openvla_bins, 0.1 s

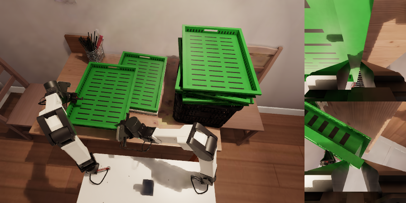R -193 140 927, -79 -5 61, -11 99 -7, 20. L -465 -26 1041, 6 -7 100, -99 -11 5, 16. Camera 1004, 2 -54 -84

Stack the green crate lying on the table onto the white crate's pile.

138 128 129 128 129 130 0 139 126 130 128 130 130 0
